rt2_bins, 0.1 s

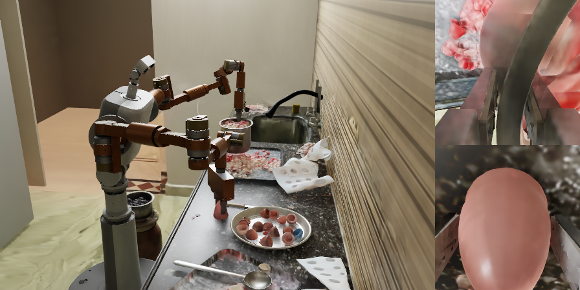R 397 -287 39, 0 -1 -100, 48 -88 1, 49. L 426 344 192, -2 -28 -96, -2 -96 28, 11. Camera 539 -1711 817, -10 93 -34, 99 11 0

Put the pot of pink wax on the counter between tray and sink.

0 128 128 128 128 129 128 37 126 148 128 128 128 128 255
